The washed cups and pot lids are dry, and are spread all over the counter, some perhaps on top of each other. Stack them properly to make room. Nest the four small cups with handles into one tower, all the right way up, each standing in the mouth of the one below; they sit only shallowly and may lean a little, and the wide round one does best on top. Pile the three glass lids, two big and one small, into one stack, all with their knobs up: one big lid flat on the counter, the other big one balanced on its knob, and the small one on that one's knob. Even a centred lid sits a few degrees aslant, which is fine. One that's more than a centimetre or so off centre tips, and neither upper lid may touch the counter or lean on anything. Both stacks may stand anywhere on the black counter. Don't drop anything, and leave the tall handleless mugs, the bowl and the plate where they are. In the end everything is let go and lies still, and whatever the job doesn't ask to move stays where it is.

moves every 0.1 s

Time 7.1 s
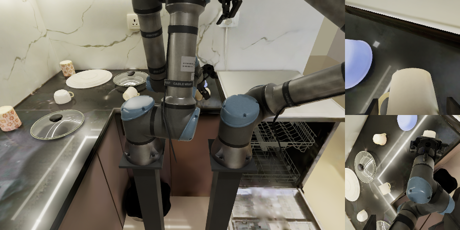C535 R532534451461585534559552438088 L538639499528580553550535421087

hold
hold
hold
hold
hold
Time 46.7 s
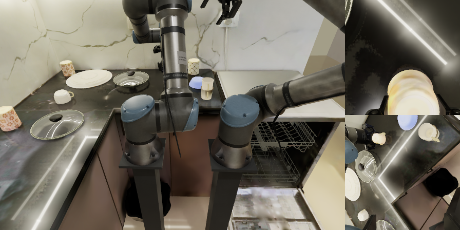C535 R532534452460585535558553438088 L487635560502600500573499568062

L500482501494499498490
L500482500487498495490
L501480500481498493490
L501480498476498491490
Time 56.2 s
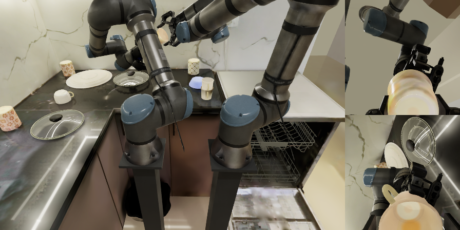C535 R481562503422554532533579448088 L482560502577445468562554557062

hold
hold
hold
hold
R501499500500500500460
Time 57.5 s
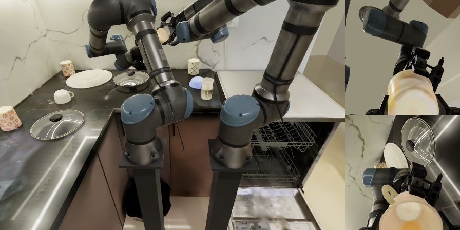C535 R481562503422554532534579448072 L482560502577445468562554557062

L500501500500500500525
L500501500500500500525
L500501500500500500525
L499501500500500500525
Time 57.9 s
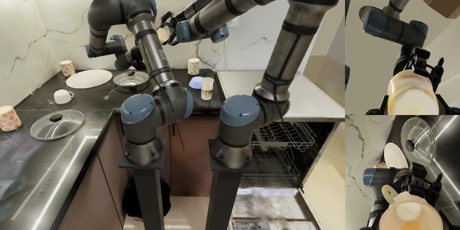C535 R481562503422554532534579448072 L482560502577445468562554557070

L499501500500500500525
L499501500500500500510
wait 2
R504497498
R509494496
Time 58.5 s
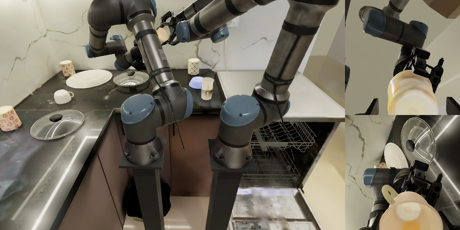C535 R481562503422554532534579449072 L482560502577445468562554557087

R514491494
R517489492
R519488492
R517490492
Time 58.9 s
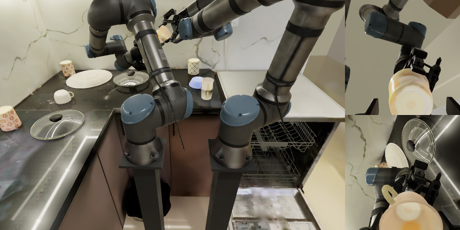C535 R485559501422554532534579449072 L482561502577445468562554557087

R517490492
R517490492
R518490492
R519489491
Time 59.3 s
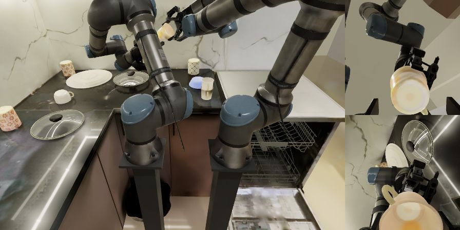C535 R489556499422554532534579449072 L482561502577445468562554557087

R519488491
R517490492
R512492495
R508495497
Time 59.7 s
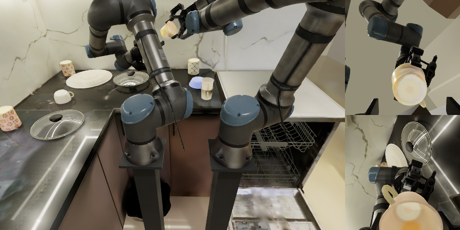C535 R493554498422554532534579449072 L482561502577445468562554557087

R504497498
R502499499
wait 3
R503504502499501499490
R509517509497503495490
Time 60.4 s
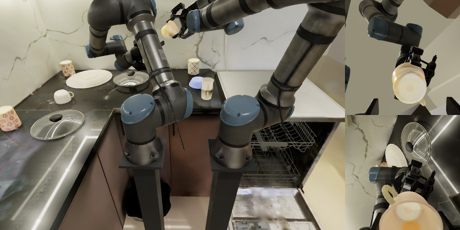C535 R494553497423554532534579448072 L482560502577445468562554557087

R519536517493506488490
R532558524488509480490
R547579527483511472490
R562594525479512465490
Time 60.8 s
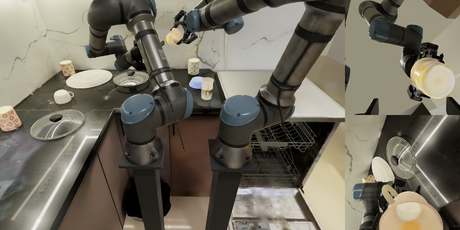C535 R500565502433567532541569440072 L482560502577445468562554557087

R577602517476512459490
R564580510481509467490
R572578500480507465490
R578572491479504464490
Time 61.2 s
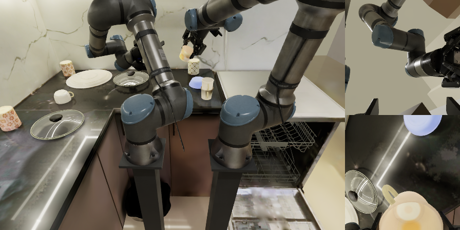C535 R517586506460589523552543426072 L482560502577445468562554557087

R584569484477503463490
R585561479477501463490
R576548478479499468490
R559534481484499475490
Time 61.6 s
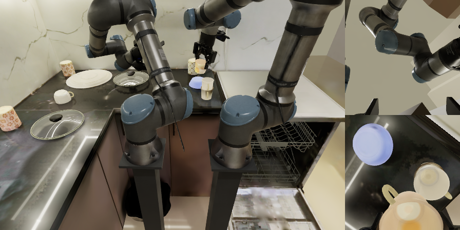C535 R536601502488599506559512420072 L482560502577445468562554557087

R539521487489499484490
R523512492494499490490
R512506496497499495490
R506503498
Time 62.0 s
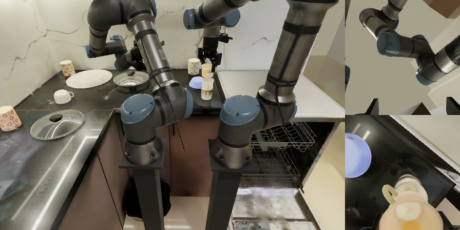C535 R543605499499600499560500420072 L482560502577445468562554557087

R503502500
R502501500
hold
hold
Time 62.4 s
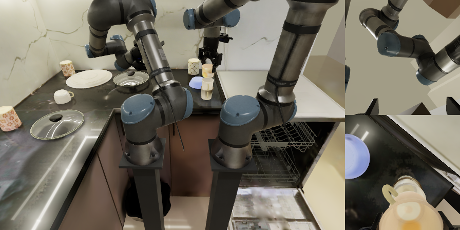C535 R544605499499600499561500420072 L482560502577445468562554557087

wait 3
R500503500
R500505501
R500506501
R500508500
R500508500
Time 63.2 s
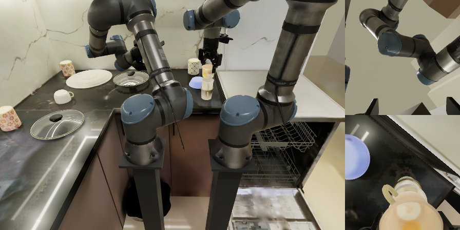C535 R544607500499600499560500420072 L482560502577445468562554557087

R501508500
R501507500
R501507499
R500506499
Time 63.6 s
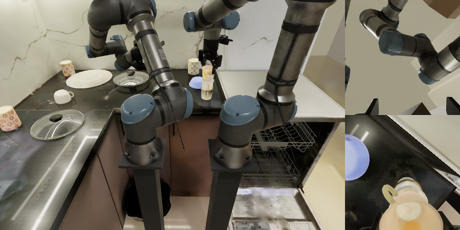C535 R544608500499600499560500420072 L482560502577445468562554557087

R500506499
R500506499
R500505499
R500505499
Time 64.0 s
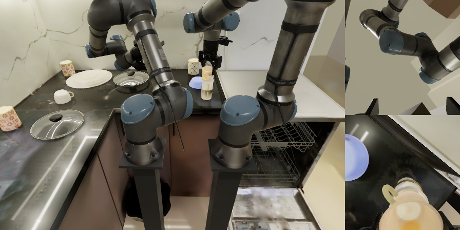C535 R544609500499600499560500420072 L482560502577445468562554557087

R500505499
R500505499
R500505499
R500505499
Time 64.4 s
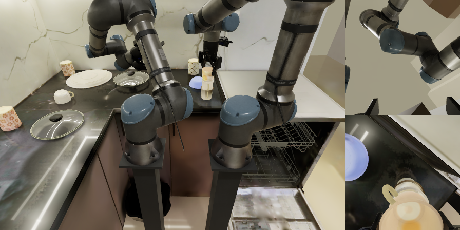C535 R544610500499600499560500420072 L482560502577445468562554557087

R500506499
R500506499
R500505499
R500504499
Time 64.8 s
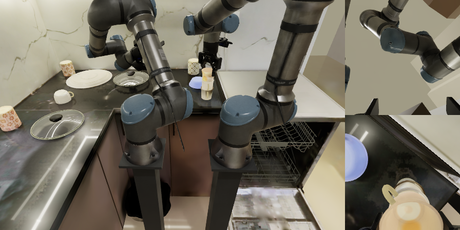C535 R544611500499600499560500420072 L482560502577445468562554557087

R500503499
R500502499
hold
hold
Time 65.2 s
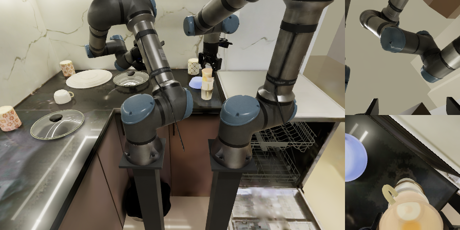C535 R544612500499600499560500420072 L482560502577445468562554557087

hold
R500500500501500500515
R500500500501500500515
R500499500501500500515
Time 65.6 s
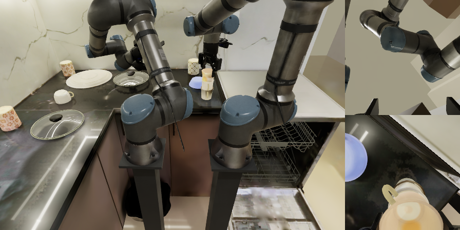C535 R544612500499600499560500420072 L482560502577445468562554557087

R500499500500500500515
R500499500500500499515
R500498500
R500492500
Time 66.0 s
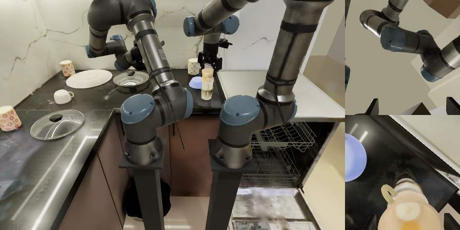C535 R544612499500600499560500420087 L482560502577445468562554557087

R500486501
R500480501
R500477501
R500476501
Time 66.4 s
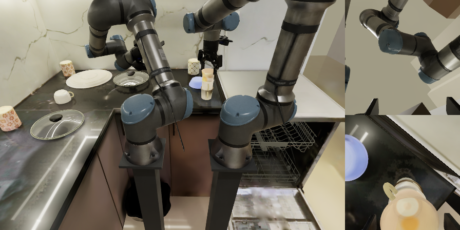C535 R544608499500600499560499420087 L482560502577445468562554557087

R499475501
R499475500
R499477500
R500483500
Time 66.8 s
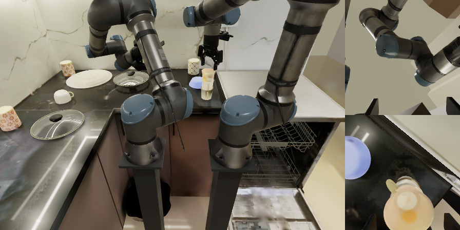C535 R544603499500600499560499420087 L482560502577445468562554557087

R500488500
R500493501
R500496501
R500498501
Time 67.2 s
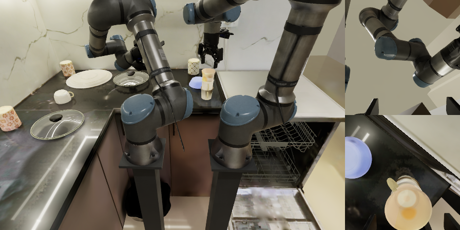C535 R544600499500600499560499420087 L482560502577445468562554557087

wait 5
L500501499
L498504497502500501500
L495510494505500503500
L491517491509500505500
L486525487513499506500
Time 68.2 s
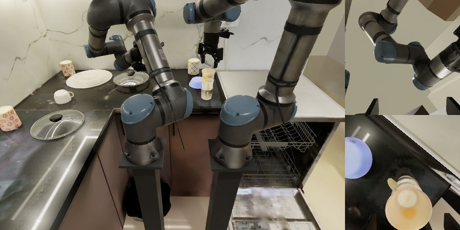C535 R544600500500600500560500420087 L481563501578448466561553559087

L481533485517499508500
L476542483521499510500
L470550482524499513500
L465559482527499516500
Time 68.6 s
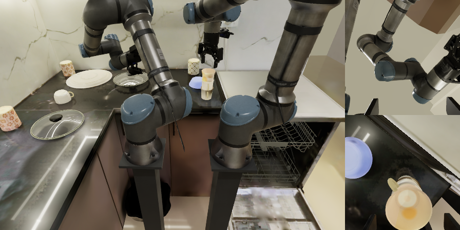C535 R544600500500600500560500420087 L477570497582458460557548566087

L458566483529500518500
L452573486530500521500
L444578490531500524500
L436582494532500526500
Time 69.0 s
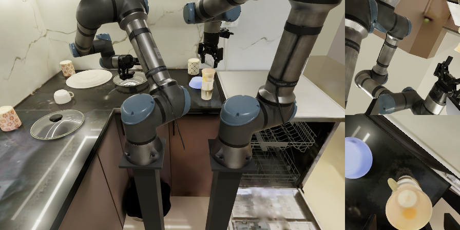C535 R544600500500600500560500420087 L465589493587486453549538579087

L427584499533499529500
L417585504533499531500
L407583508532499534500
L398580512531499536500
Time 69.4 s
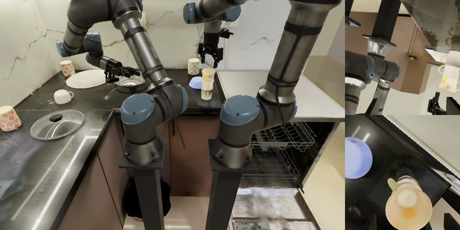C535 R544600500500600500560500420087 L449607493587516453541527587087

L389574515529498538500
L412554513522498530500
L405548514520497531500
L398542514519497532500
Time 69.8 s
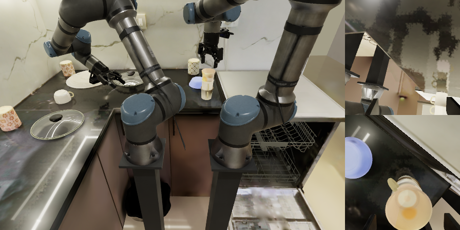C535 R544600500500600500560500420087 L423625496576553463533517593087

L385539514520496535500
L374533514520495538500
L400523510515496530500
L397515508514495531500
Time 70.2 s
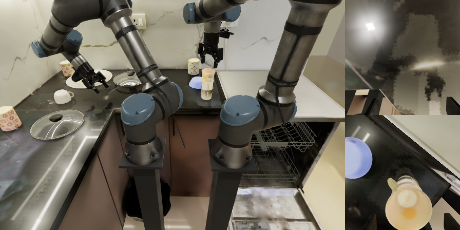C535 R544600500500600500560500420087 L396633499559577476525511596087

L395508505513495531500
L388502503513494533500
L383496500513494534500
L385490497512493533500
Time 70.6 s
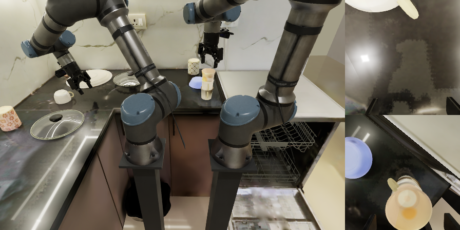C535 R544600500500600500560500420087 L371634501537592487519506598087

L392485494510493532500
L402482492509493529500
L414480491507493526500
L428481491506494521500
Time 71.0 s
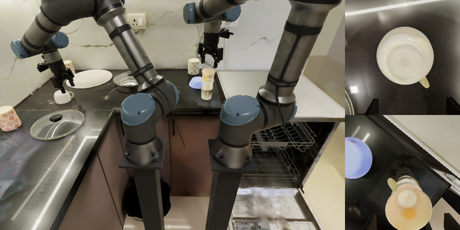C535 R544600500500600500560500420087 L347631499513599496512502599087

L443483491505495517500
L459487493503497512500
L474491495502498508500
L485495496501499504500
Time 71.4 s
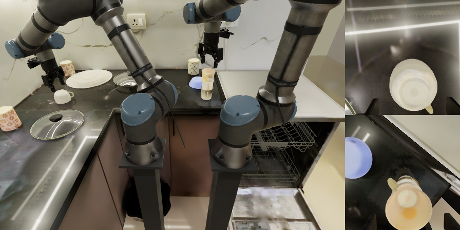C535 R544600500500600500560500420087 L335627497502600500509500600087

L492497498
L496499498
L497499499
L498499499
hold
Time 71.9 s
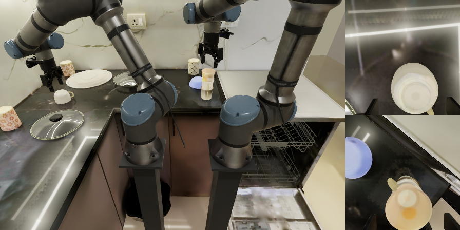C535 R544600500500600500560500420087 L334627497501600500509500600087

hold
hold
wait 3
R500500500500500500460 L502504502500501501500
R500500500500500500460 L503508504500503501500
